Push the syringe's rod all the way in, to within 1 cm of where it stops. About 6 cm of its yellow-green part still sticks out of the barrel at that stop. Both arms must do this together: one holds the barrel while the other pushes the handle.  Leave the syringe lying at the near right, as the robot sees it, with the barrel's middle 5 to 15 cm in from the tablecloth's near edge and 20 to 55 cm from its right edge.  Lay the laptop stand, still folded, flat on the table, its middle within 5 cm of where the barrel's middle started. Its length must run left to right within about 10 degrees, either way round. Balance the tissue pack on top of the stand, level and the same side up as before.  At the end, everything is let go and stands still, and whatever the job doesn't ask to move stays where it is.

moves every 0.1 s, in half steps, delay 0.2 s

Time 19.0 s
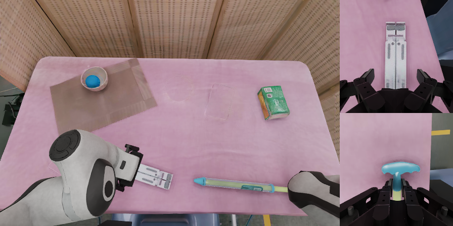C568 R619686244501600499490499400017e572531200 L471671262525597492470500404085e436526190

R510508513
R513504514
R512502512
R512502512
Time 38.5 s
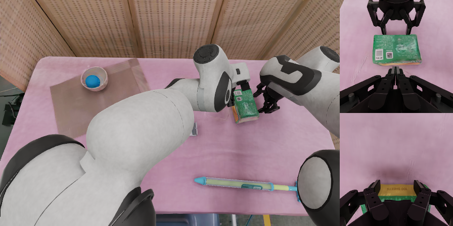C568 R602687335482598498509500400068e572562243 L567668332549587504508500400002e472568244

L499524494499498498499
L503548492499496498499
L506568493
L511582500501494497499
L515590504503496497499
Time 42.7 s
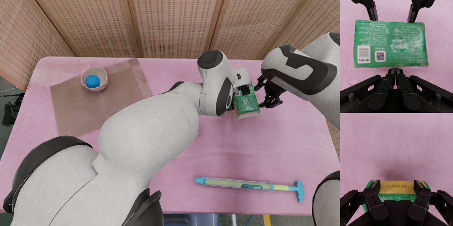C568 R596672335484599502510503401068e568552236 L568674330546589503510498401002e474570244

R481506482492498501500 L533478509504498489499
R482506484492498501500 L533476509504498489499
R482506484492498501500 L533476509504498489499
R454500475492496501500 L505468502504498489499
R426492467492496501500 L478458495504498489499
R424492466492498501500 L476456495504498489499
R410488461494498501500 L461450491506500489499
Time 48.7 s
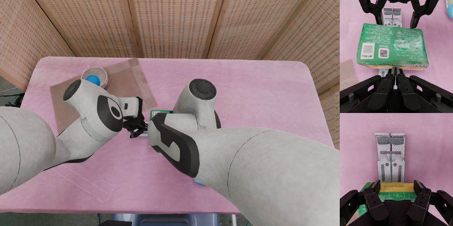C568 R508680303484599499500499400068e542540221 L479677303547588497500496400002e436538227

R477516528 L537508534507502492499
R477514528 L536506532507502492499
R477514526 L536506532507502492499
R477514526 L536506532507502492499
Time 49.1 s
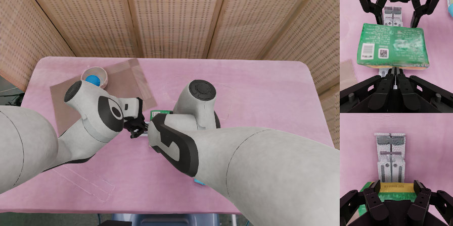C568 R508681303484599499500499400068e542541221 L479678304547588497500496400002e436538228

R477514526 L536506532507502492499
R477514526 L536506532507500492499
R493514527 L519506533507500492499
R508514527 L503506531507500492499
R525514526 L488504532507500492499
R540514526 L474504531507502492499
R553488525501500502517 L464480527506502493540
R560462526503502501517 L460456522506502493540
R556424523501502502513 L461420520506502493540
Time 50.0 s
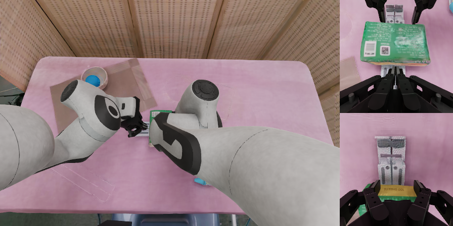C568 R512681304483599499500499400076e543540220 L474677305548588498501497400010e435537226

R554390518501500502505 L463390516505504496540
R554370513 L466372511505504498540
R555362510 L466364507504502498540
R547402507 L477402504504502498540
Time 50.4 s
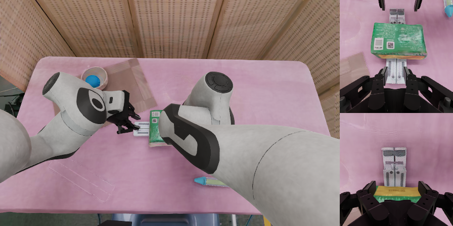C568 R517667305482598499500499400085e547536214 L468663308550587499500498400046e433533219

R538444507 L487444499502502499534
R528482505 L497484499500502500525
R523504507 L501506497500502500516
R522508510 L503512501500502500506
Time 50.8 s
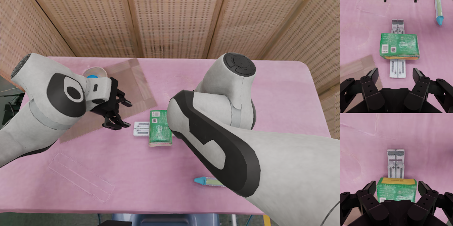C568 R520656305481598500500500400085e550532207 L466652308550587500500500400078e433530211

R520506515 L502510504
R520502520 L503506507
R520502520 L504506509
R520502520 L504504509
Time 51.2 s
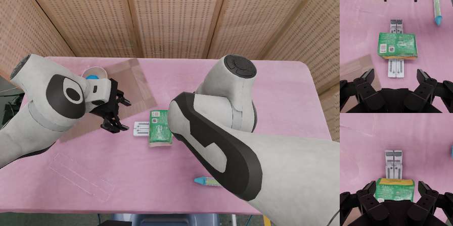C568 R520657304481598499500499400085e550532206 L466653307550587499500499400085e433530210

R520502520 L504504509
R520502520 L504504509
R520502520 L504504509
R518502520 L504504509
R511500519 L504504509
R506500517 L502504510
R499502513 L500504511
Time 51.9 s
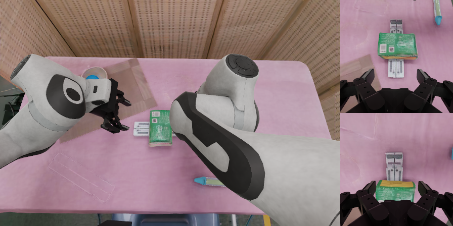C568 R522657304482598500500500400085e550532206 L466653306550587499500499400085e433530210

R499502513 L498504510
R499502512 L498504510
R499502512 L499504507
R499502512 L499504507
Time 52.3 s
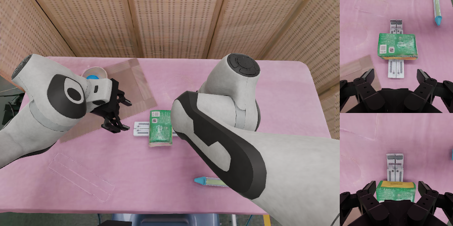C568 R523657305482598500500500400085e550532207 L466653307550587499500499400085e433530211

R499502512 L501502506
R499502512 L501502506
R499504512 L501502506
R498504510 L498502505
R499504507 L498502505
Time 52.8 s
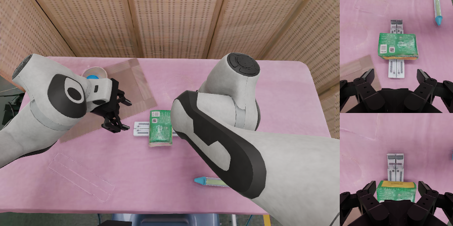C568 R522657305482598500500500400085e550532207 L466653307550587499500499400085e433530211

R499502503 L500502504
L500502504
hold
hold
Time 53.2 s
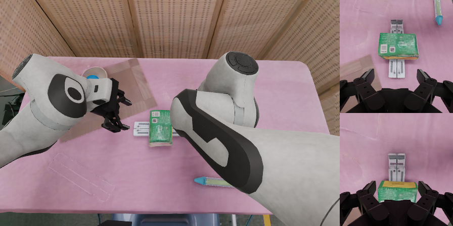C568 R522658306483598500500500400085e550532208 L466653307550587499500499400085e433530211

hold
hold
hold
hold
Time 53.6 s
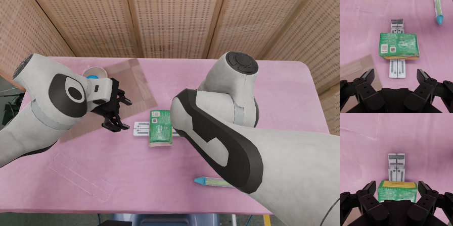C568 R522657306482598500500500400085e550532208 L466654308550587499499500400085e433530212

hold
hold
hold
hold
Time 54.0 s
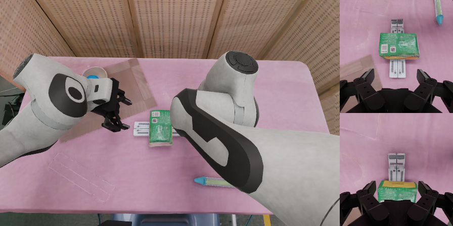C568 R522657306482598499500500400085e550532208 L466654308550587499499500400085e433530212

hold
hold
hold
hold
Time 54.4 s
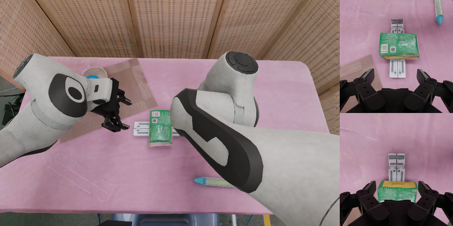C568 R522657306482598499500499400085e550532208 L466654308550587499499500400085e433530212

hold
hold
hold
hold
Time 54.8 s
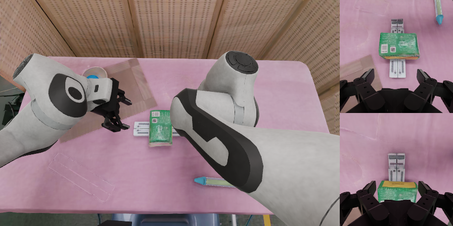C568 R522657306483598499500499400085e550532208 L466654308550587499499500400085e433530212

done
